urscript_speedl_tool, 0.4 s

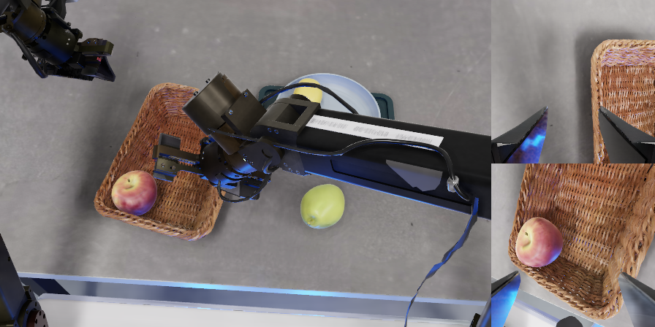R -78 585 353, -50 83 26, 86 50 5, 84. L -247 579 550, 37 90 21, 91 -31 -29, 43. Camera 720, 0 84 54, 100 0 0

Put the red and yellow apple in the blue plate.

speedl(in_tool([-0.022, -0.046, 0.021, 0.01, -0.01, -0.03]), a=5) # right
rq_move(0) # right
speedl(in_tool([0.016, -0.050, -0.016, -0.02, 0.04, -0.04]), a=5) # left
rq_move(128) # left
